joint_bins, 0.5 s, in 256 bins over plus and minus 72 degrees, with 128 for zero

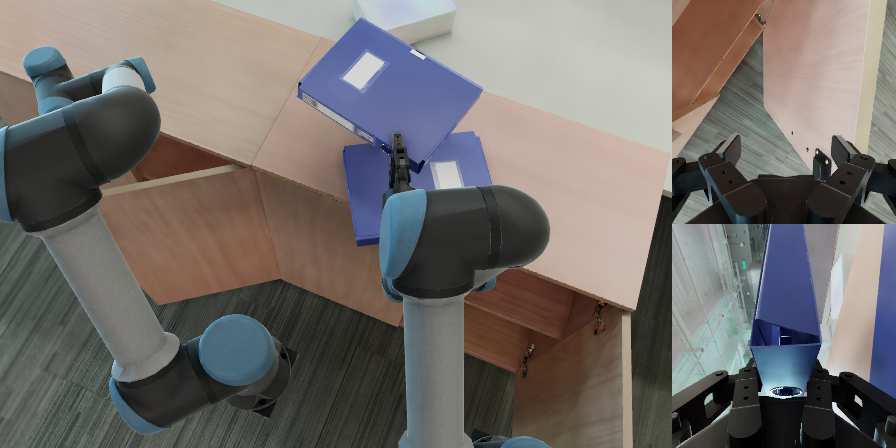R joints -152 -41 122 -261 -93 90, 499 152 172, 91 43 0, 0 0 -100, 34. L joints -131 -49 89 -115 -89 101, 303 804 -17, -18 -18 -97, -77 -58 25, 85. Camera -133 15 1213, 37 16 -91, 39 -92 0

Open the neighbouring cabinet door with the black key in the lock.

128 128 128 128 128 128 0 128 128 128 129 128 128 255
